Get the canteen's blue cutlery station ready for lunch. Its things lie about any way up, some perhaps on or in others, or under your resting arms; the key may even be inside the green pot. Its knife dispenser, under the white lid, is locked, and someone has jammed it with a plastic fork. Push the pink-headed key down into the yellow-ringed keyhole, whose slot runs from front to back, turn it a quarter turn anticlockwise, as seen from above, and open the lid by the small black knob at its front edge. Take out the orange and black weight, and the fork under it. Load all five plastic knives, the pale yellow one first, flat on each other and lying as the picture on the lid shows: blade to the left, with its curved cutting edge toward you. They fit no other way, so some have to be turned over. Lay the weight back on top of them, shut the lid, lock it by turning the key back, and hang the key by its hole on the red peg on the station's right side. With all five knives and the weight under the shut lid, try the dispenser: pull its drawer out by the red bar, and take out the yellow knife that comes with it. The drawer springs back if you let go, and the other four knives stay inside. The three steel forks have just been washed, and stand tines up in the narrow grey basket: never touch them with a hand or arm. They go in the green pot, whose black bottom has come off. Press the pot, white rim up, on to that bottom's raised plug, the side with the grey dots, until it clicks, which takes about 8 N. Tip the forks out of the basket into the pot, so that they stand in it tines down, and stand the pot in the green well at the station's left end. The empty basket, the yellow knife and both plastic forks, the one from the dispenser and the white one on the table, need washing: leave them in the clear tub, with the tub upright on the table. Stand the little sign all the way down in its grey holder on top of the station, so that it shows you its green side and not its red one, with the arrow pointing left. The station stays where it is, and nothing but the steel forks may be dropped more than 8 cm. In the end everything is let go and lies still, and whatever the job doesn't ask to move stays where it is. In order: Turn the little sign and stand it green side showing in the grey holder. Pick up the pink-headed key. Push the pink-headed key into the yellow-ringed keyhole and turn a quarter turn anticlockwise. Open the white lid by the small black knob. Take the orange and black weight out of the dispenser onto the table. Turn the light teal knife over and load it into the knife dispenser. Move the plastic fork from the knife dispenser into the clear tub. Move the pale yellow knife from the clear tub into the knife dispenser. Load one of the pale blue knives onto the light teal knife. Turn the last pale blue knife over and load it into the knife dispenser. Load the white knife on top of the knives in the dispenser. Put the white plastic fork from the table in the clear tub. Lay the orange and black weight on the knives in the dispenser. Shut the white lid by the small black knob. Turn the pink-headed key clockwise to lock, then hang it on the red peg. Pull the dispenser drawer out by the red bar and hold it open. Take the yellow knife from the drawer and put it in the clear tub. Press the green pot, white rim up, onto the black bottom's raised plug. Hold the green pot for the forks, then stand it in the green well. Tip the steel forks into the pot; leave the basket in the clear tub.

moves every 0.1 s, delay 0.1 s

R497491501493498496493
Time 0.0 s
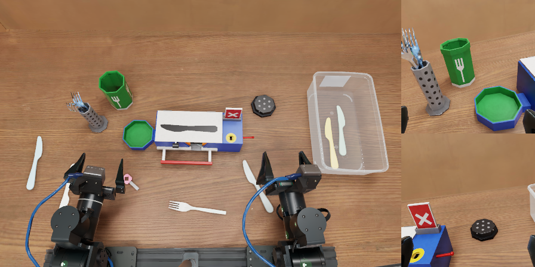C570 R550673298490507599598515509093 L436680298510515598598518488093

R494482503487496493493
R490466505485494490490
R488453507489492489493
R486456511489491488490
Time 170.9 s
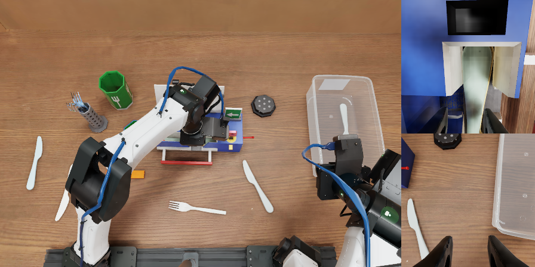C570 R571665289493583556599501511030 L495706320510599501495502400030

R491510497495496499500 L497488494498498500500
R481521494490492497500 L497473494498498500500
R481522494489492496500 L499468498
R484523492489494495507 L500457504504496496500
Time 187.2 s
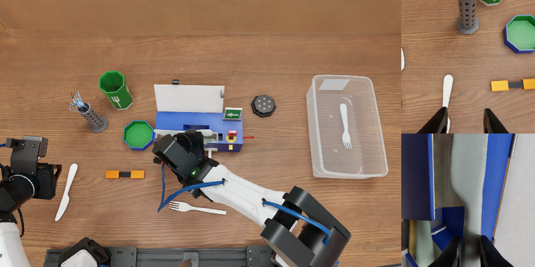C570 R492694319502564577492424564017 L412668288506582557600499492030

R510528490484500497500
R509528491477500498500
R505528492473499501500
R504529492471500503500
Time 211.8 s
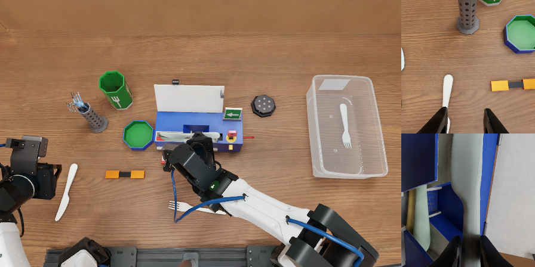C570 R497690316494558581490419557017 L412668288506582557600499492030

R500498500
R499497500
R500497500
R500497500
R500497500
R500498500
hold
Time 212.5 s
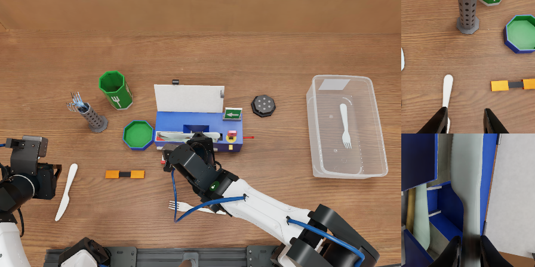C570 R497690316494558582490418557017 L412668288506582557600499492030

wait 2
R498504500
R497509500501500498500
R498509500
R499515499499501497500
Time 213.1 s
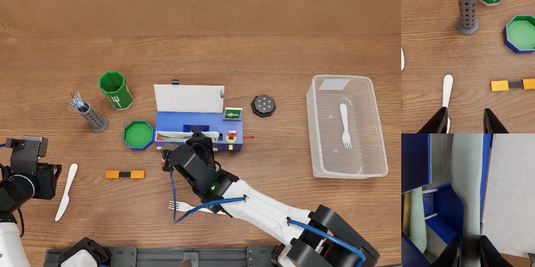C570 R496689316493556583491417555017 L412668288506582557600499492030

R499519500498501496500
R498520499498500497500
R498520499498500497500
R498519499498501497500
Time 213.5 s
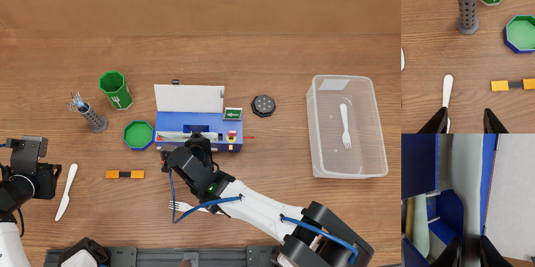C570 R496691316493555583491417554017 L412668288506582557600499492030

R498520500497501497500
R499517500498501498500
R499513500
R500511500
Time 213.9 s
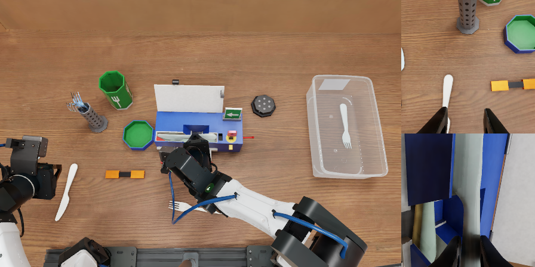C570 R495693316494555583489417555016 L412668288506582557600499492030

R501512499498501498500
R501512499498501498500
R501511499498501498500
R501509499
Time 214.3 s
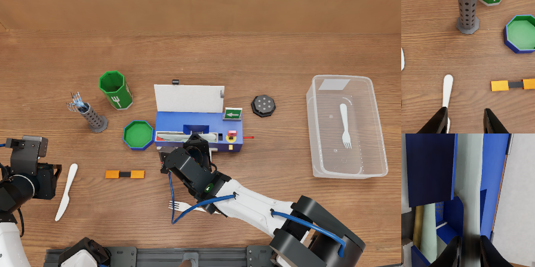C570 R495694316494556583489417555016 L412668288506582557600499492030

R500505500
R500502500
hold
hold
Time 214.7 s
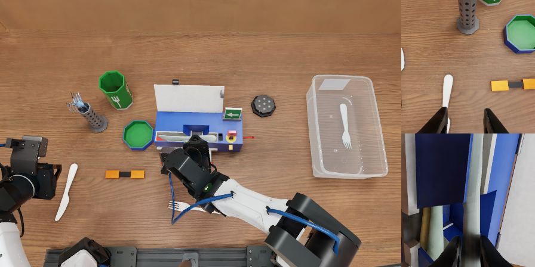C570 R495696316495557582489418556016 L412668288506582557600499492030

hold
R498505501
R497511501
R498512501
R500512499
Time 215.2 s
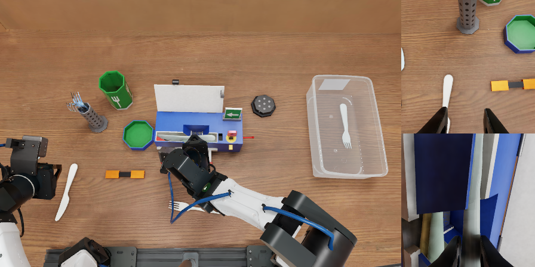C570 R494698317495556583489417555016 L412668288506582557600499492030

R500507499493500501500
R500505500488500502500
R498504501481501505500
R496503501478501509500
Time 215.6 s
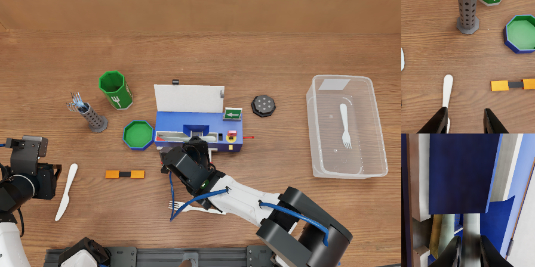C570 R495700317498562578487422561016 L412668288506582557600499492030

R493502501476502511500
R493502501474502512500
R493503501474503512500
R493504501474502512500
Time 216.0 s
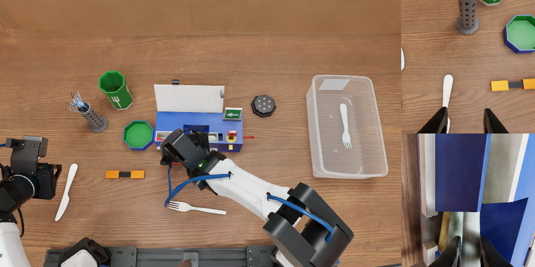C570 R495701317497580560492440579016 L412668288506582557600499492030

R494505501473502511500
R494504501473502510500
R494504500473502510500
R494503500474502510500
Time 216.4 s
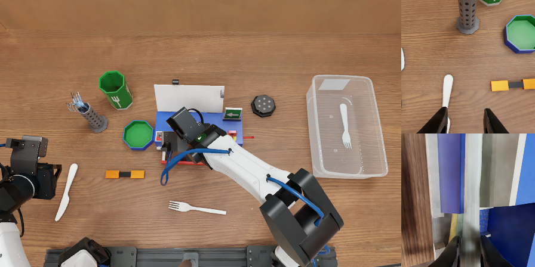C570 R495702317494593535498464593016 L412668288506582557600499492030

R494502501474501510500
R494501501474501510500
R494502501482501509500
R494503501490500507500
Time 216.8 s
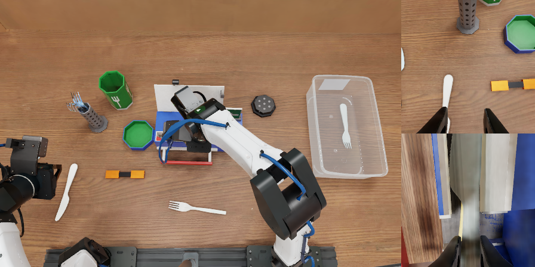C570 R495704317490599509503491600016 L412668288506582557600499492030

R495499501496499506500
R495498501497498505500
R496498500497498504500
R496498500497498504500
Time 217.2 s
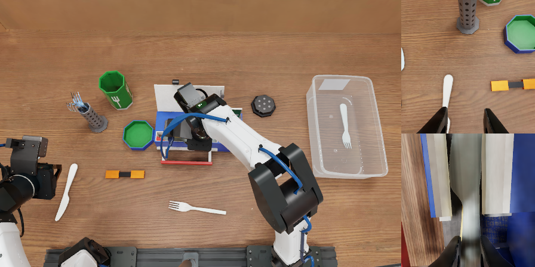C570 R495704317488599505504495600016 L412668288506582557600499492030

R496498500497498504500
R496498500497498504500
R495497501498499503500
R496498501
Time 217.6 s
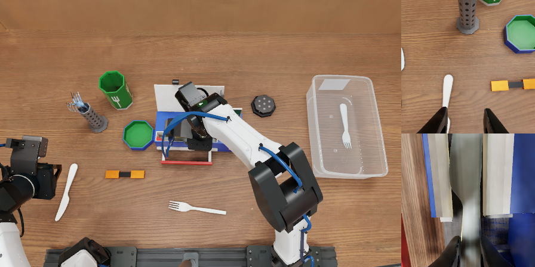C570 R495705317486599503504497600016 L412668288506582557600499492030

R497498501
R498497501
R499498500
R499498501
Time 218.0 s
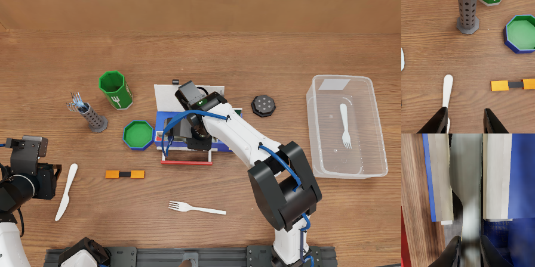C570 R494704317485599502503498600016 L412668288506582557600499492030

hold
hold
R500499501501500500514
R500499500501500500514
R501499500501500500509
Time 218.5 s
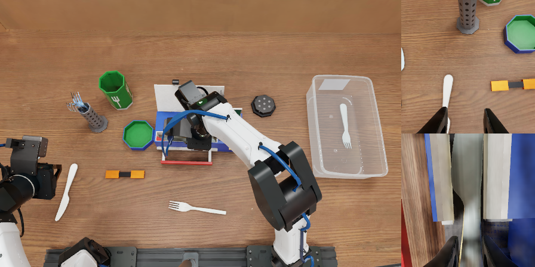C570 R494704317485599502503499600025 L412668288506582557600499492030

hold
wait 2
R501487500 L488509500495500501505
R502474500 L476518500490499501505
R501464502 L468522499487499502500
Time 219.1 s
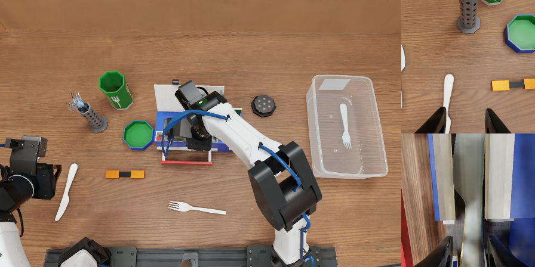C570 R495704317486599500503500600029 L410669288506583555600498493033

R503456504504501502500 L464522499486500503506
R508451502505501503500 L461519499487501505506
R511451501505501503500 L462517500487501505500
R517452500505502503500 L462518500487501505505
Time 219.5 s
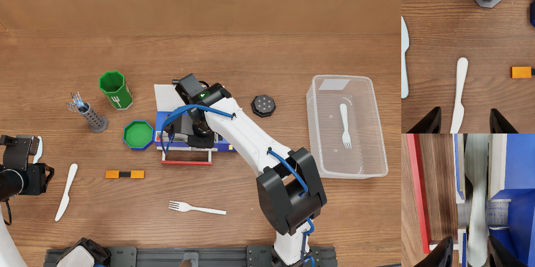C570 R497694315487599499503502600029 L400678287507591540600494496040

R521455497505502503500 L462517500487501505505
R525456495505503503500 L461517499487501506500
R518465497505502503500 L470512499491501505500
R519467495505502503500 L469513499490501505500
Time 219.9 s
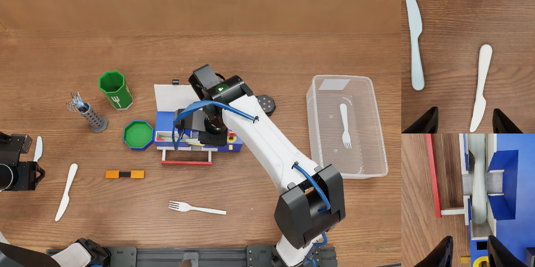C570 R504682313486599501507500600029 L390686287506596526600494497044

R523469492503503503500 L466514500489501505500
R530466489503505503500 L462519500487500504500
R522472492504504503500 L470514498490500504500
R523476490504505503500 L471514498490500504500
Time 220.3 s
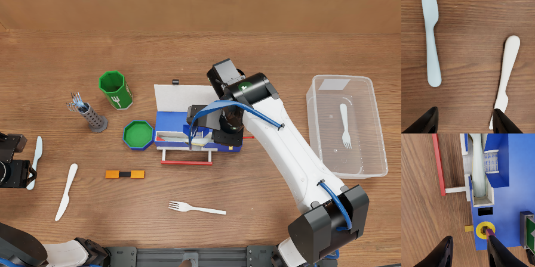C570 R513673311485599504511498599029 L382691286506599515600495498044

R528480486502507503500 L468514499489500504500
R536480482502510503500 L465520499487500504500
R525486485501507503500 L474516497490500503500
R525489484501509503500 L483517496494500503500
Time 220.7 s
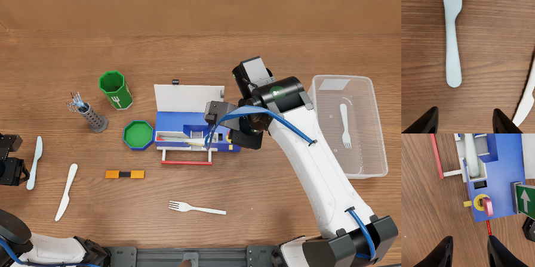C570 R522665309482598510520494598029 L374697286505600504600496499044

R529492483501512504500 L488519499497501503500
R533492482501514504500 L492522498498501502500
R533489481503517505500 L499520494496501499500
R534491480502520507500 L502515492496501498500
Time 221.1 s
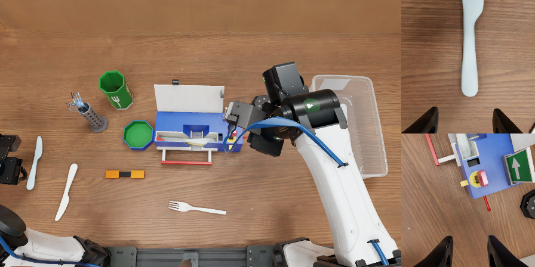C570 R532661305480597517532490594029 L369701288500600503600500499044

R534494480502523507500 L501509493496501499500
R532495481502524508500 L501509493497501499500
R528498482503524508500 L501509493497500499500
R527500484503525509500 L501508494497500499500
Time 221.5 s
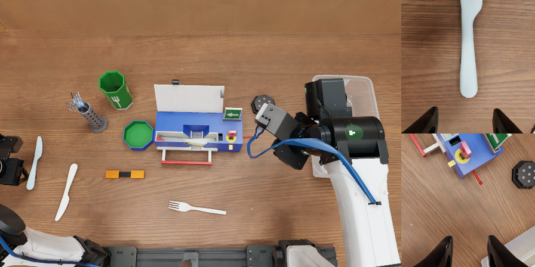C570 R544657300479594527555488583029 L369703287501600502600499499044

R525502486503525509500 L501506495
R524504488503525509500 L500504497
R522507488503525509500 L500502498
R522509488503525510500
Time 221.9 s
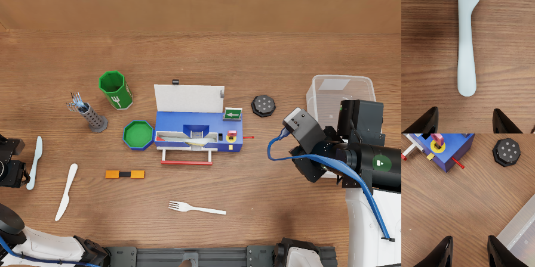C570 R554656296482591538575488565029 L370704286502600500600498499044

R522511488504525510500
R521513489504524510500
R518515490503523510500
R514515491503520509500
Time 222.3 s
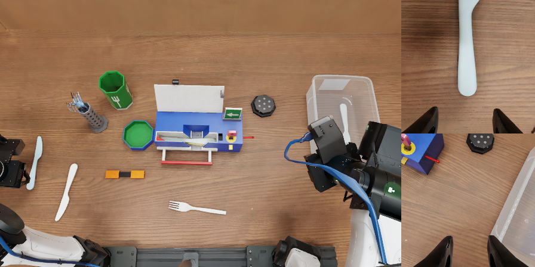C570 R563659293487587548590491542029 L370704286502600500600498499044

R511514493502517508500
R506510495501511507500
R505509496500510506500
R505510496501509505500
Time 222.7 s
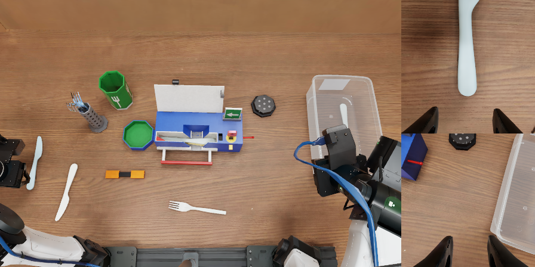C570 R567661291490585553596495526029 L370704286502600500600498499044

R505510495501509505500
R505510495501509505500
R505510496501509505500
R505510496501509505500
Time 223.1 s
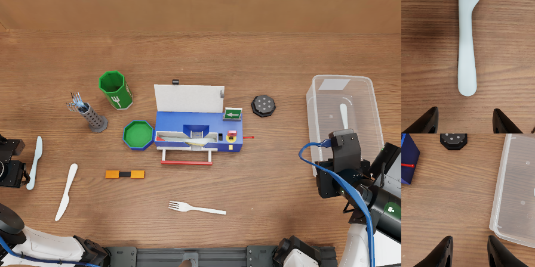C570 R570663290493583555598497518029 L370704286502600500600498499044

R503509497500507505500
R501507498500505504500
R499506499500503503500
R499506499499502503500
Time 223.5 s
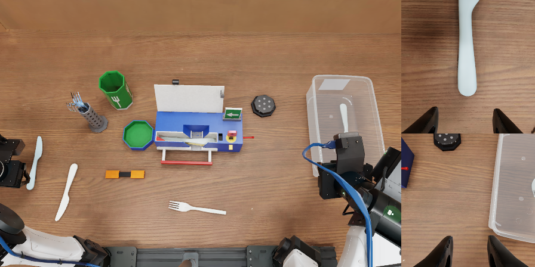C570 R571664289494583556599498513029 L370704286502600500600498499044

R499506498499502503500
R499506498499502502500
R499505499
R499503500
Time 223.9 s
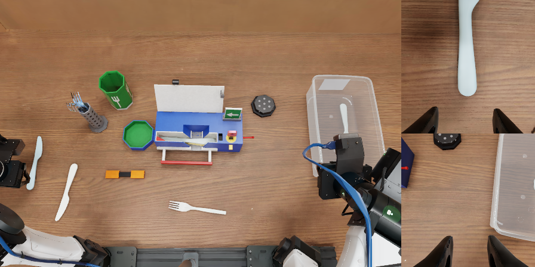C570 R571665289493583556599500512029 L370704286502600500600498499044

hold
hold
hold
hold
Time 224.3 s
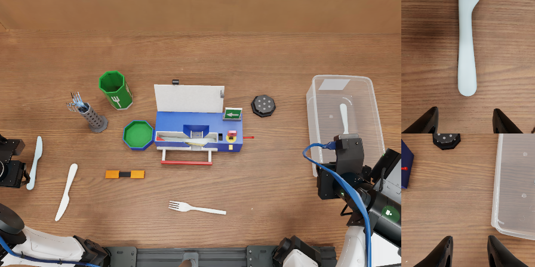C570 R571665289494583556599501510029 L370704286502600500600498499044

L500511499
L500520498
L502520496
L503517496498500499500
L501514498
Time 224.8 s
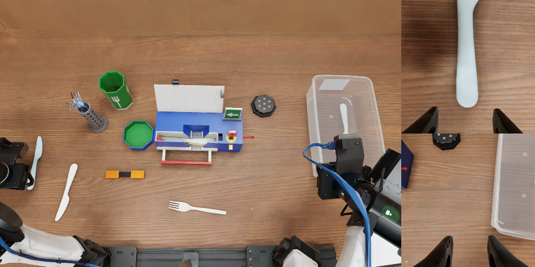C570 R571665289494583556599501510029 L370710285501600500600499499044

L500513499
L501511498
L500509498
L500508499
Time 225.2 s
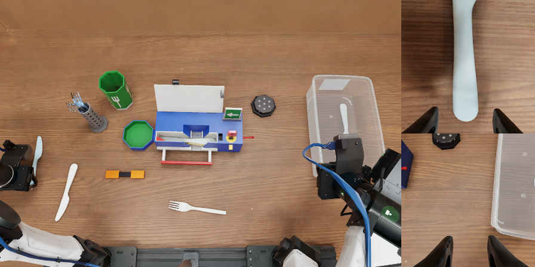C570 R571665289494583556599500510029 L370715285502600500600498499044

L500508499
L500509499
L500508499
L500505498
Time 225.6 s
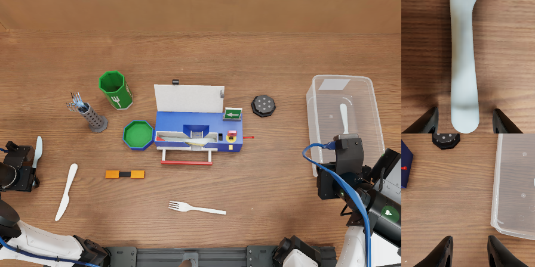C570 R571665289494583556599500510029 L370717285502600500600498499044

L500503498
L500503498
L500503498
L501503498
L500503498
L501503498
L500503498
L501503498
L500503498
L500503498
L500503498
L501503498
L500503498499500500494
L501503498499500500494
L500503498499500500489
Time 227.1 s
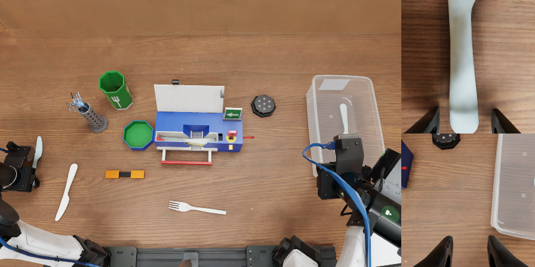C570 R571665289494583556599500510029 L370718285502600500600498499041

L500503498499500500489
L499503498498500500489
L499503498498500500489
L499503498498500500489
